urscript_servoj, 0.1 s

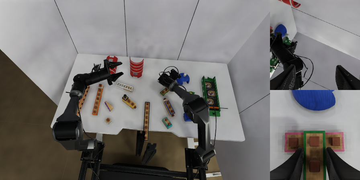R joints 32 124 -94 -35 63 95, 440 -163 39, 35 -36 -86, -72 -69 0, 31. L joints 7 80 -60 -88 61 -7, 371 163 297, 57 -81 -17, 40 9 91, 55. Camera -149 49 993, 49 3 -87, 7 -100 1
servoj([0.5529, 2.1637, -1.6490, -0.6126, 1.0974, 1.6515]) # right
rq_move(177) # right
servoj([0.1261, 1.3926, -1.0440, -1.5415, 1.0591, -0.1229]) # left
rq_move(115) # left

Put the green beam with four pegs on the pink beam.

servoj([0.5506, 2.1581, -1.6524, -0.6082, 1.0977, 1.6468]) # right
rq_move(255) # right
rq_move(114) # left
